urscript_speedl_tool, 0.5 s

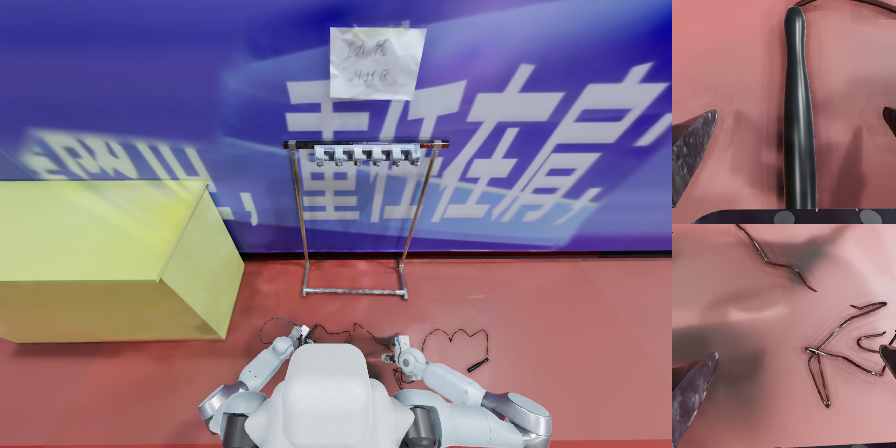R 280 1346 337, -2 95 30, 100 0 6, 101. L -162 1530 493, 31 83 46, 83 0 -56, 101. Camera 1550, 0 75 66, 100 0 0

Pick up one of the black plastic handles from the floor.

speedl(in_tool([0.000, 0.000, 0.000, 0.00, 0.00, 0.00]), a=5) # right
rq_move(0) # right
speedl(in_tool([0.001, 0.001, 0.015, 0.01, 0.00, -0.02]), a=5) # left
rq_move(103) # left
